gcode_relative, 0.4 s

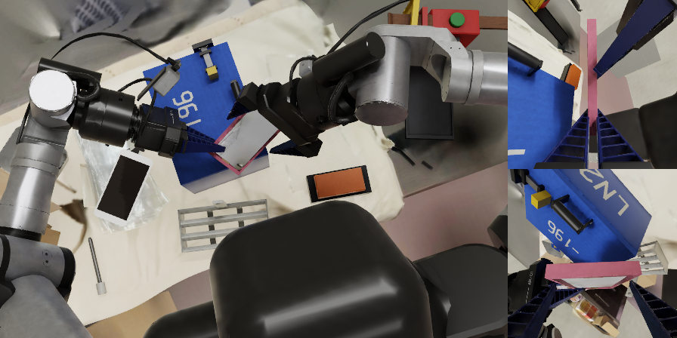R 327 -53 234, 15 56 -81, -67 -55 -51, 99. L 325 9 219, -41 -86 -31, -62 1 79, 11. Camera 125 9 1110, 16 -5 -99, -30 -95 0

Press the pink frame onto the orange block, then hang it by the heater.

T1 G91 G1 X1.4 Y5.2 Z-7.8 A0.0 B0.0 C0.0 S94.5
T2 G91 G1 X0.2 Y-0.2 Z0.0 A0.0 B0.0 C0.0 S0.0
